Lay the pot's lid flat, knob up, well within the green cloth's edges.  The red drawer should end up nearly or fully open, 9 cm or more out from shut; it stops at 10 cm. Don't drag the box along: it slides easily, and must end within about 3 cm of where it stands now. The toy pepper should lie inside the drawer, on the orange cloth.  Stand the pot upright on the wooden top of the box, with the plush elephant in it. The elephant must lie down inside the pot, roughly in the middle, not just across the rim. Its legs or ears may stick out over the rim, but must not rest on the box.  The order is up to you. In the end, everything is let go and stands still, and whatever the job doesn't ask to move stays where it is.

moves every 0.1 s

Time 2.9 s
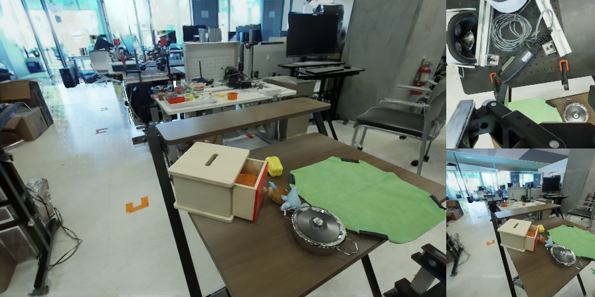C528 R589473274519597489404517480089e647407186

R494511508500499500500
R488522516500498501500
R484528520
R481534523500497501494
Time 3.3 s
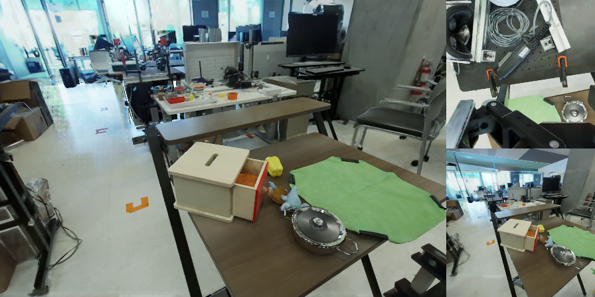C528 R587478278519598490404516479088e645405189

R479536524500496501494
R478538526500496502495
R482529520500496502500
R483529521500496502500
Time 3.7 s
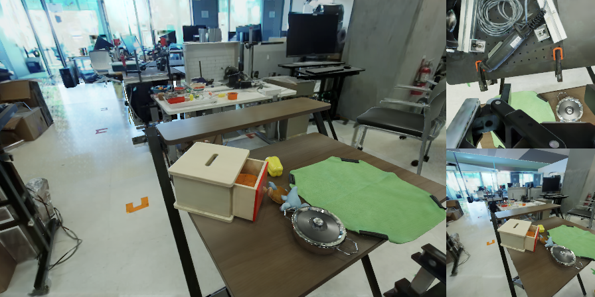C528 R581488284518598490404515476083e641400197

R482530523500496502500
R480534526501496502500
R485528521500496501500
R485530523500496501493
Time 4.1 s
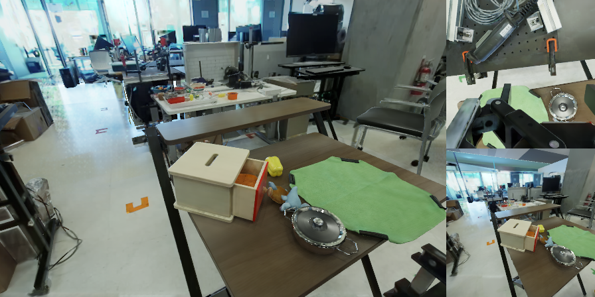C528 R575497289516598491405513473082e637397205

R484531525501495501493
R482534529501495501494
R487528524501495500500
R486529525501495500500
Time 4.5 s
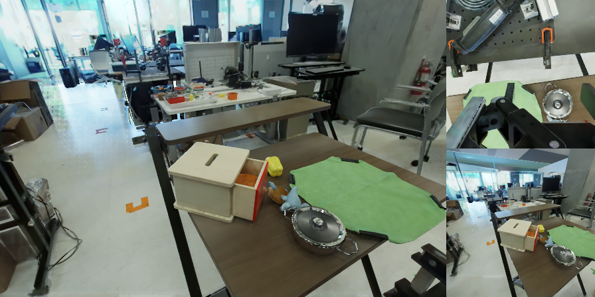C528 R571507294515599492405511470076e632395214

R484530528501495501500
R481533531501494501500
R484526527501495501500
R483528527500495501491
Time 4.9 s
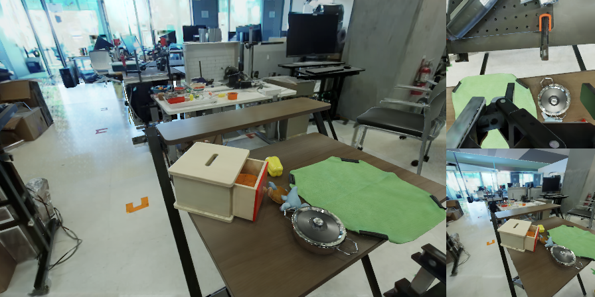C528 R567516300513599493406510467075e627394225

R481530528501495501491
R479534531501494502493
R483528526501495501500
R482530526500495502495
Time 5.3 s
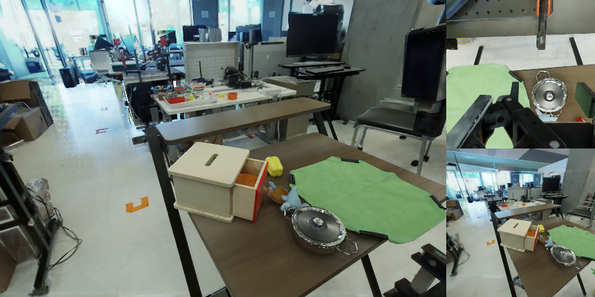C528 R562526306512599494408509462066e622394236

R481532527501495502495
R479536530501494502495
R482529525501495502500
R482532525501496502494
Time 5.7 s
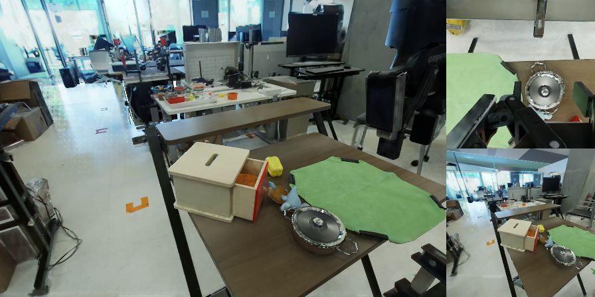C528 R558535311510599495410507457061e618397248

R481534526501495503494
R480538529502495503495
R484531525501496502500
R485534525501495503492
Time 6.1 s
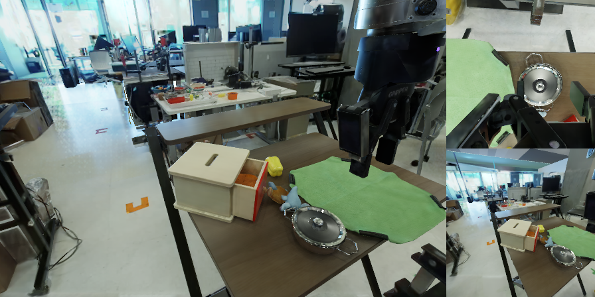C528 R553545316508600496412505452054e614402259

R484535525502494503492
R484536525502493504494
R486533523502494503500
R488530519502494503491
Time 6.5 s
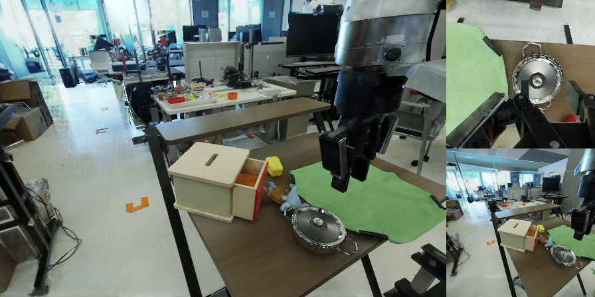C528 R550555321505600497415503447046e611407269

R490525517502493503491
R492520514502493503493
R493516512502493502500
R494512511503494502500
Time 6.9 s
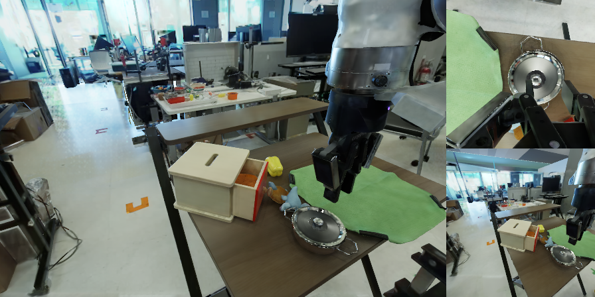C528 R548561322502600497418500443038e610411274

R495510511503495502500
R495509510503495502500
R496509510502495501500
R496509510502495501500
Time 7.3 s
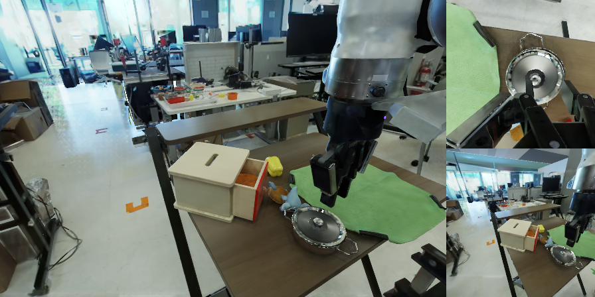C528 R547564323501600498419499441038e609413276

R496507510502496501500
R497504510502497501500
R497502509502498500500
R498501508502498500500
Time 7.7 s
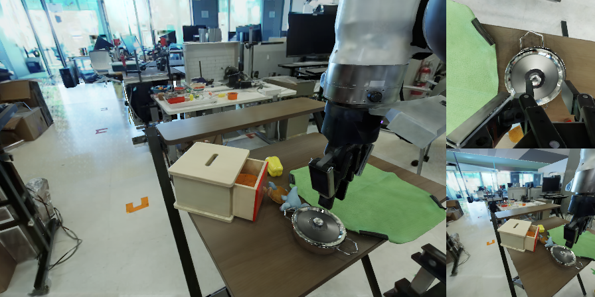C528 R547565323500600498420499440038e609414278

R498500508503498500500
R498500508503498500500
R498500506
R499500504
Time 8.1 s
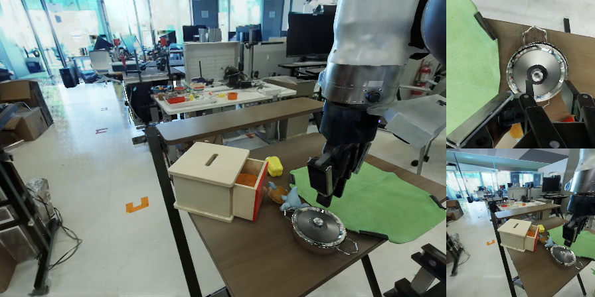C528 R547565325500600500421500439038e608414278

R499500502
hold
hold
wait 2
R499514503
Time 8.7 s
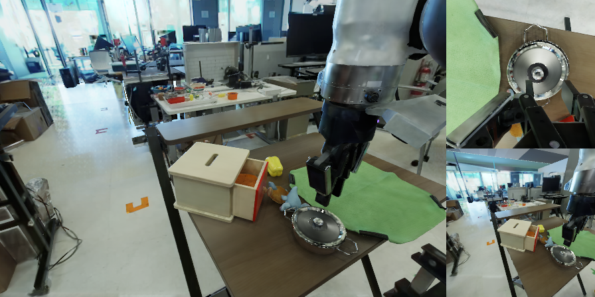C528 R546566326500600500421500438038e607415278

R498528506
R498538507
R497543506
R496538504
